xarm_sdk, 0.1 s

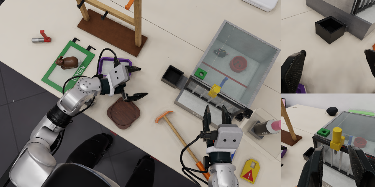R 340 -136 208, 85 49 -18, 50 -87 0, 34. L 342 83 57, 67 -66 -33, -68 -73 9, 82. Camera 145 -36 849, 20 12 -97, 52 -85 0
right.set_servo_cartesian([340.0, -135.9, 207.6, -178.6, -79.9, 28.5])
right.set_gripper_position(354)
left.set_servo_cartesian([342.4, 83.2, 56.9, 164.9, -70.0, -28.8])
left.set_gripper_position(850)

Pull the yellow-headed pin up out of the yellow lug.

right.set_servo_cartesian([342.4, -139.3, 210.7, -179.9, -80.3, 29.1])
right.set_gripper_position(349)
